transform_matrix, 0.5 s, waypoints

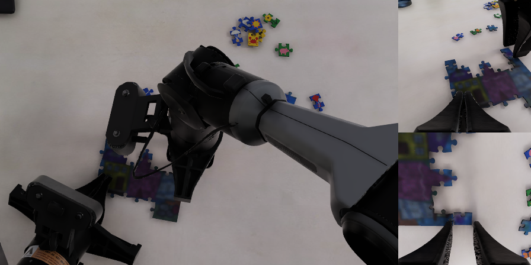R 262 -47 17, 1 -1 -100, 98 -18 1, 22. L 214 64 12, 78 -38 -50, -44 -90 -1, 2. Camera 19 -10 831, 31 -6 -95, -1 -100 6
right matrix: 0.181 0.983 0.006 0.262 0.983 -0.181 -0.005 -0.047 -0.004 0.007 -1.000 0.017; gripper: 0.022
left matrix: 0.448 -0.443 0.776 0.214 -0.230 -0.897 -0.379 0.064 0.864 -0.009 -0.504 0.012; gripper: 0.002

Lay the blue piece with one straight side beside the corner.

right matrix: 0.371 0.929 0.002 0.273 0.929 -0.371 0.000 -0.069 0.001 0.002 -1.000 0.047; gripper: 0.021
left matrix: 0.455 -0.447 0.770 0.212 -0.237 -0.894 -0.380 0.066 0.858 -0.010 -0.513 0.010; gripper: 0.001
